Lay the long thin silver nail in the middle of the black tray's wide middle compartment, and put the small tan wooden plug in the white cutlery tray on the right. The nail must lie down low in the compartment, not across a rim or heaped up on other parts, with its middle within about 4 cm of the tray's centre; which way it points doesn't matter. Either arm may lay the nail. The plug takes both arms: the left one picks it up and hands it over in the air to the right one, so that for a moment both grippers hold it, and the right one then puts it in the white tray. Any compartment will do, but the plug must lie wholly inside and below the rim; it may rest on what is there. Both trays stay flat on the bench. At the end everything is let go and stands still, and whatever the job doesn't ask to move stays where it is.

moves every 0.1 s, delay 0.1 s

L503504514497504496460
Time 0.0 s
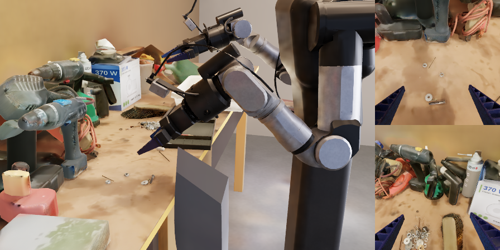C518 R479558618406528478477499597103e602566633 L474590486421559518520497598103e579584468

L506509529494509492460
L504506526495508495466e481495483
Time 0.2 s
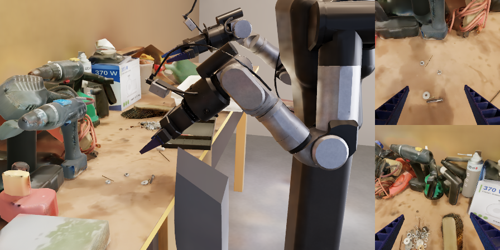C518 R479558618406528478477499597103e602566633 L475592489425563519524499597080e577584468

L504506524494508494485e478492479
L506510530492510491494
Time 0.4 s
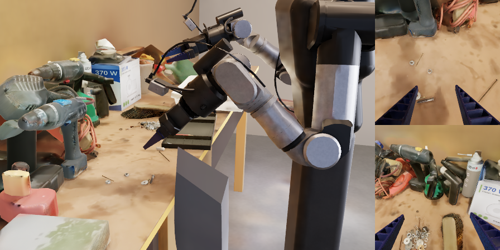C518 R479558618406528478477499597103e602566633 L476593495429567521529502596059e573583465

L503504524496508495500
L503505520495508495500e475490488
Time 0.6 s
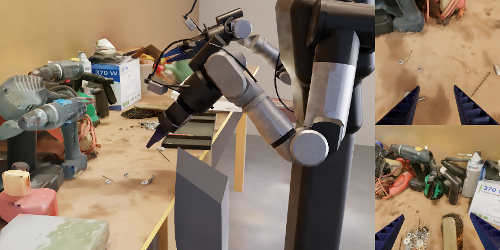C518 R479558618406528478477499597103e602566633 L477595500434572522536504593056e567581464

L506508524492510491500e465485486
L505507526491512490500
